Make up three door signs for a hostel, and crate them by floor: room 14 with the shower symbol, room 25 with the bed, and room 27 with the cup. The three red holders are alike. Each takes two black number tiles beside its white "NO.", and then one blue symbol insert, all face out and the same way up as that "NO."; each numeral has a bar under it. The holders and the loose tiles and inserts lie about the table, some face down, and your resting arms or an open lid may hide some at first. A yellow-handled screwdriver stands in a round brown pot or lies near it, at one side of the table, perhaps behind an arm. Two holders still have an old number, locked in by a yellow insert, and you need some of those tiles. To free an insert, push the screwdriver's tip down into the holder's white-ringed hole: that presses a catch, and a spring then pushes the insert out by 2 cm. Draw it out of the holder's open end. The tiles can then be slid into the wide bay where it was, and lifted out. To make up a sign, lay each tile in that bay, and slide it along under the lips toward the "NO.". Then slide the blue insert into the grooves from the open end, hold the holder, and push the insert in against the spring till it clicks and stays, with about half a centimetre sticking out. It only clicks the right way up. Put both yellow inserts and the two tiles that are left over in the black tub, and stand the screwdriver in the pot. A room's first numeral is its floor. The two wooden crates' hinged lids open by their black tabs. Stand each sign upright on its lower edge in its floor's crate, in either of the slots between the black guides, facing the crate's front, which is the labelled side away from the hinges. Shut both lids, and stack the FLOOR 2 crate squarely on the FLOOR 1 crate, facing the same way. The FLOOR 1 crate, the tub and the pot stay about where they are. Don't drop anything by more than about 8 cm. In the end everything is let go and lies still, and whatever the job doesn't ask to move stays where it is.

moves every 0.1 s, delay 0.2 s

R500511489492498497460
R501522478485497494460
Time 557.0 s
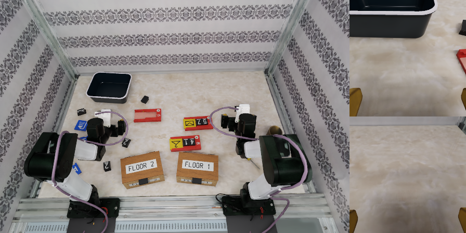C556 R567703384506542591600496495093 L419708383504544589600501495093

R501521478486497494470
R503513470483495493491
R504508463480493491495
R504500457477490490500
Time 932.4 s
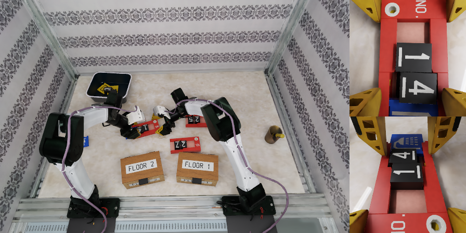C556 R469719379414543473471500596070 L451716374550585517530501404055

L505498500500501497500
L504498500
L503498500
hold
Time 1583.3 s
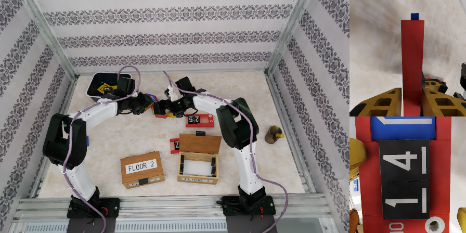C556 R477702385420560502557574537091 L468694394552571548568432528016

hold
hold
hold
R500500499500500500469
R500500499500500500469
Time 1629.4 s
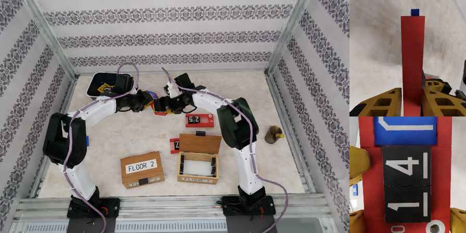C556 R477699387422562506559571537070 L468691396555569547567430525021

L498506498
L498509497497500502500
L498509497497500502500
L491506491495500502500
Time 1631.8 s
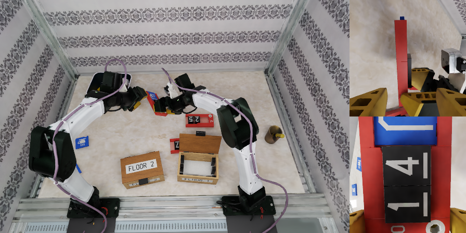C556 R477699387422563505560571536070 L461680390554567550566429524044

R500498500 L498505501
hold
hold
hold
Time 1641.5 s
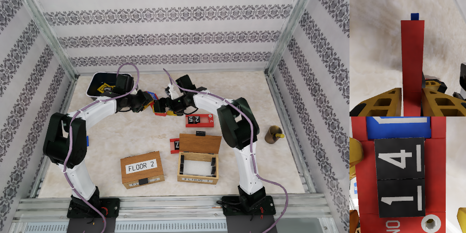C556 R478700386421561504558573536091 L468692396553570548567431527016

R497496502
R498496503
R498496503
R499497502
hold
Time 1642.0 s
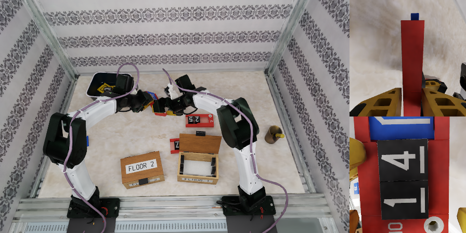C556 R477700386421561504558573536091 L468692396553570548567431527016

hold
hold
R500501500500500499469
R500501500500500499469
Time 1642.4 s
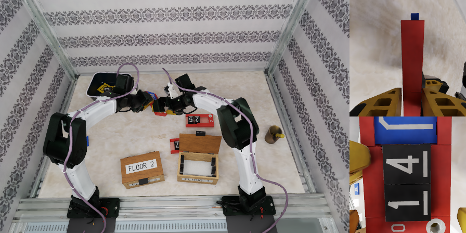C556 R477699387421561505558573537091 L468692396553570548567431527016

R500501500500499500483
R500500499500499500491
R500500499500499500490
R501500499500499500490
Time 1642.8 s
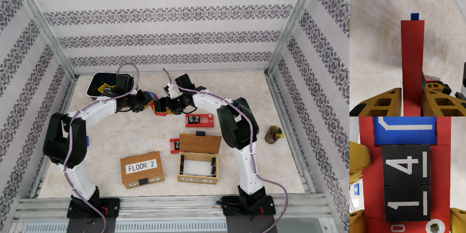C556 R477699387421561505558573537070 L468692396553570548567431527016

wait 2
L500500499499501500522
L500500499499501500522
L500501499499501500517
R500496500 L500502499
R499493502 L500503499
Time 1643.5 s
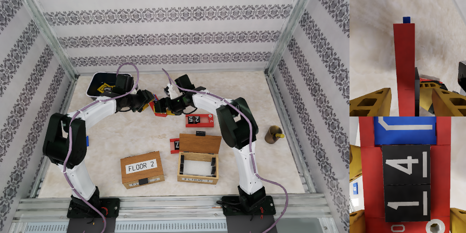C556 R477701387422562504559572536070 L467692396553570548567431526036

R499493502 L500503499
R499493502 L494500493497501500500
R499493502 L487497487496501501500
R499493501 L480488482497500501500
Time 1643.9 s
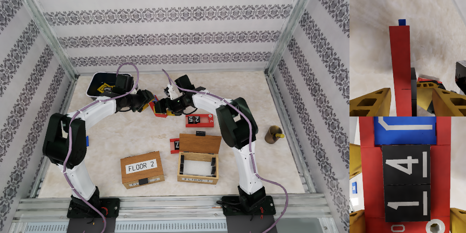C556 R477701386422562503559572536070 L468692396554570548567430526037

R499493501 L477482481
R499494501 L476484482498499502500
R499494501 L481496483496500503500
R499494501 L484504486496499503507
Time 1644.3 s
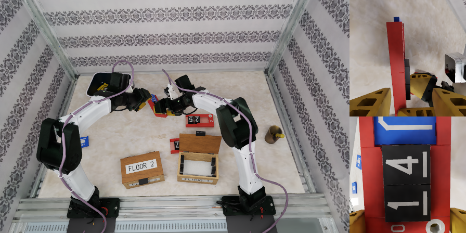C556 R477701386422562503559572536070 L464684393554568549566429525037

R499494501 L485506490497498503507
R499494501 L485504493499497503500
R499494501 L490508495499497503500
R499494501 L494515496497498503500
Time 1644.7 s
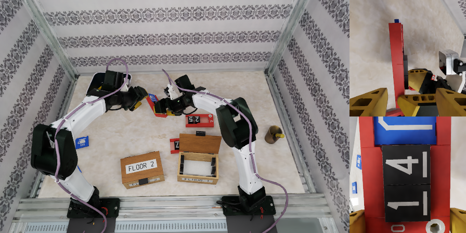C556 R477701386422562503559572536070 L461679391554568550566429525043

R499495501 L496521498496498503500
R500495501 L497524499496499503500
R500495500 L499525500496499503500
R500496500 L498526501496498503500
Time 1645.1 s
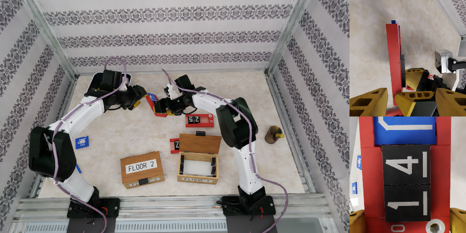C556 R477701387421562504559572537070 L461678391554567551566429524043

R500496500 L498525501496498503500
R500496500 L498525501496498503500
R500496500 L498525501496498503500
R499496499 L498525501496498503500
R499497499 L497525501496498503500
R500499499 L497523500496498503500
L498515501498499502500
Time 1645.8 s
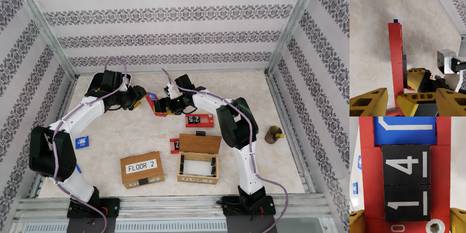C556 R477700387421561504558572537070 L461680390554568550566429525043

L499505501
hold
hold
hold
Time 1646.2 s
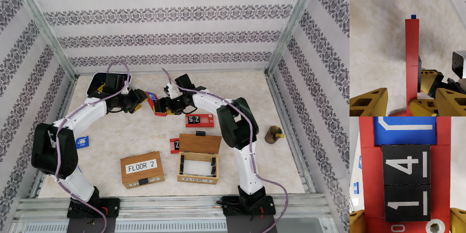C556 R477699387421561504558572537070 L461684391552570549567431527043

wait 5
L505502504500500499500
L509505509501499498500
L512510511
L512513512
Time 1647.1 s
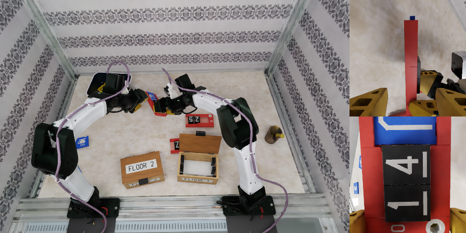C556 R477699387421561504558572537070 L461684391552570549567431527043

L509513511500499499500
L507511509
L504507508
L504506507500500500500
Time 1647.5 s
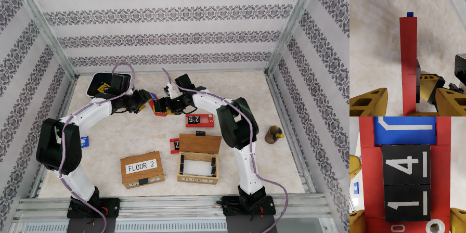C556 R477699387421561504558572537070 L465689393553569549567430527043

L504506506
L505507506
L505506507500500500500
L504504507
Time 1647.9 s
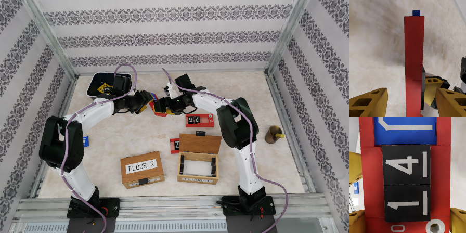C556 R477699387421561504558572537070 L466691394553570548567431527043

L503502506
L502498506
L502497506
L501497506
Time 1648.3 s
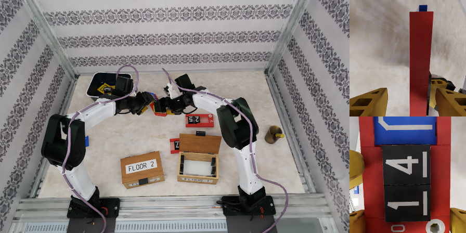C556 R477699387421561504558572537070 L467693394553570547567431527043

L501497506
L501497505
L501496505
L501494505
L501494504
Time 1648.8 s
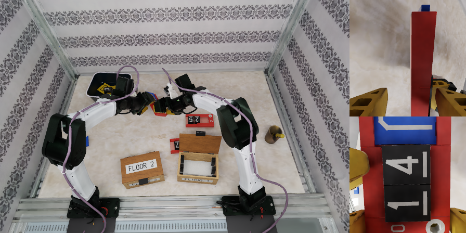C556 R477699387421561504558572537070 L467694394553571547567431528043

L501496503
L500499501
hold
hold
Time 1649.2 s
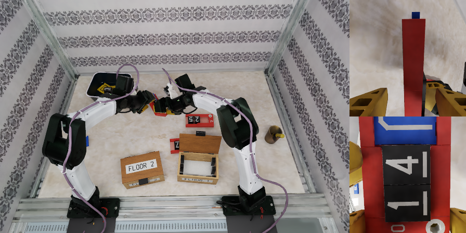C556 R477699387421561504558572537070 L467693395553570548567431527043

L499500500499500500465
L500500500499500500465
L499500499499500500482
L499501499499500500493
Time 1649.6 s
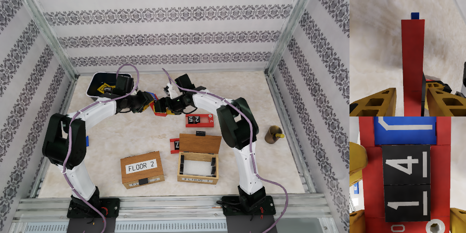C556 R477699387421561504558572537070 L467692396553570548567431527021

L499501499499500500493
L499501499499500500493
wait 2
R500501500499501499522
R500501500499501499522
R500502500499501499515
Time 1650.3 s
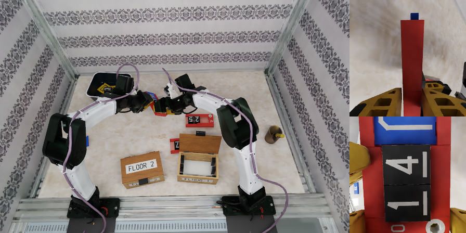C556 R477699387421561504558573537076 L467693396553570548567431527016

R501503500 L501496501
R501503500 L501494502
R501503500 L501494502
R510500497498500498500 L501494502
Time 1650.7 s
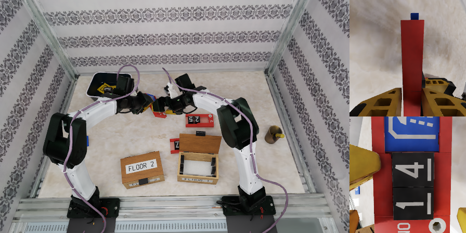C556 R477699387421561504558573537091 L467694395552572547567432529016

R518498494497499497500 L502494502
R528490493497499497500 L501494502
R533486492497499497500 L501494502
R533487491497499497500 L501494502
R525495489496498497500 L501495502
R518500490495498497500 L501495501
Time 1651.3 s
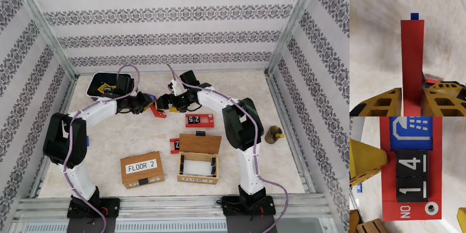C556 R482693387421561506558572537091 L467694395552572547567432529016

R515504492495499497500 L501495501
R513503494496499497500 L501496500
R508503496497499498500 L500497500
R502504495498499499500 L500497500
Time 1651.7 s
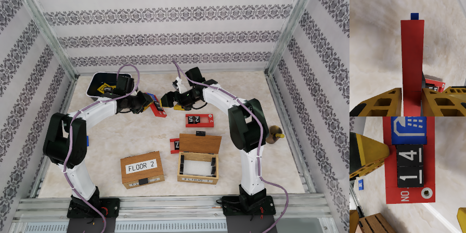C556 R488691387422562505559572536091 L467694395552571548567432528016

R497505495 L500497499
R495506495 L501497499
R494508496499498499500 L501497499
R493508496 L500497499
R494508496 L500498499
R495508497
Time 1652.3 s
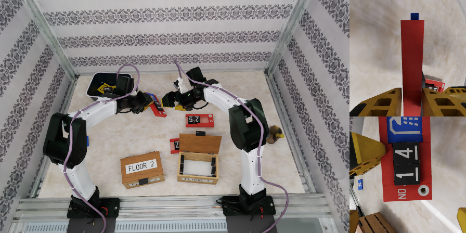C556 R488691387422562505559572536091 L467694396552571548567431528016

R497508499
R497508499
R497508499
R497508499
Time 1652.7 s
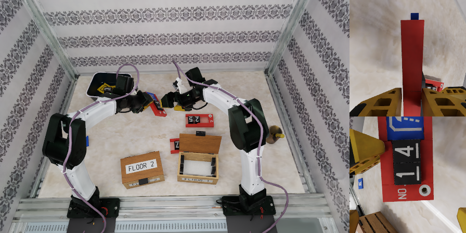C556 R487691386422562504559572536091 L467693396552570548567431528016

R498508500
R499508500
R500508501
R500508501
R500508501
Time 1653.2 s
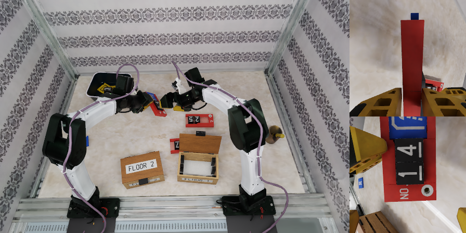C556 R486691386422562504559572537091 L467693396552570548567431528016

R501507501
R501504501
hold
hold
hold
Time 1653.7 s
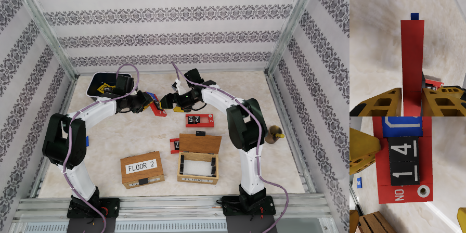C556 R486693386422563503559572536091 L467693396552570548567431528016

R493501504501501501500
R486504506503501502500
R481508506503500502500
R481510504
R485510503
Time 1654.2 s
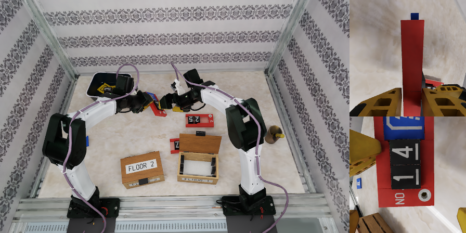C556 R483694386421561503558572538091 L467693396552570548567431528016

R489507504
R493503505500503501500
R494505504
R494506503499502500500
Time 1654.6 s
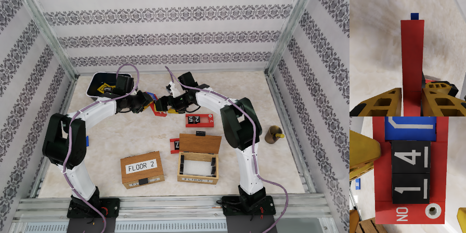C556 R479697386420561503557572540091 L467693396552570548567431528016

R493508501
R493509500498501499500
R494507500
R496504502
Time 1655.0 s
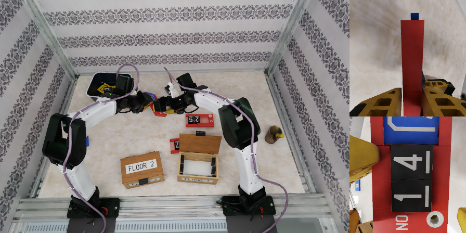C556 R477698386420560502556573540091 L467693395552570548567431528016

R498500503
R499499504
R499499504
R499499504
